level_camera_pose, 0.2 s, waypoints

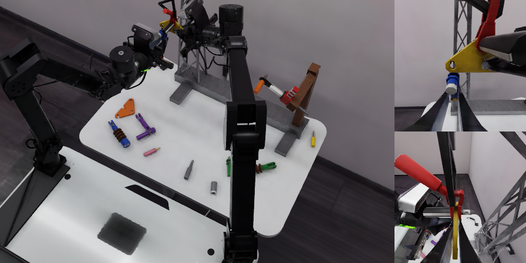R -50 879 959, -81 28 51, 53 0 85, 6. L -96 934 982, 55 0 84, 84 -1 -55, 15. Camera 1233, 0 82 57, 100 0 0
R487720490419528551553500585006 L476734496555500584584499445015

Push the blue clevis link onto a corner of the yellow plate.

R488720490419527552554501584000 L476733495554499584584499446000
